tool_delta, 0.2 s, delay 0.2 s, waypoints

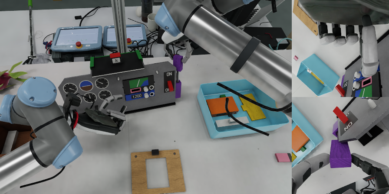R 136 576 551, 16 98 -14, -82 21 53, 36, tips -7 80 237, -4 137 227, -24 81 150, -42 83 144, -64 89 139. L -94 669 390, 61 14 78, 29 88 -38, 36, tips 5 84 232, 1 143 224, 19 91 151, 38 92 152, 53 88 141. Camera 794, 0 85 53, 100 -1 0

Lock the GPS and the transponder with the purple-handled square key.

R502498511500501500464t500498500i500499500 L499500499500500500509t500501500i500499500m500500500
